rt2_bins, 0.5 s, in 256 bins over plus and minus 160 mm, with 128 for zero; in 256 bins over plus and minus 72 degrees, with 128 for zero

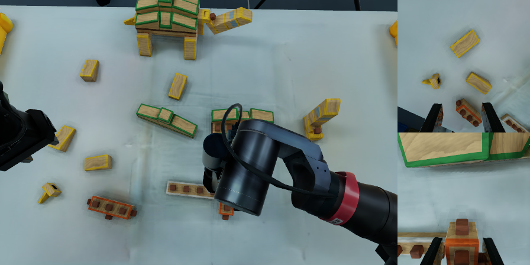R 210 -73 41, -1 0 -100, -9 -100 0, 47. L 259 309 152, 0 0 -100, 61 -79 0, 47. Camera 154 0 623, 29 0 -96, 2 -100 1

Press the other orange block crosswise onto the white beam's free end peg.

0 142 81 183 128 128 128 1 63 53 91 125 132 178 0
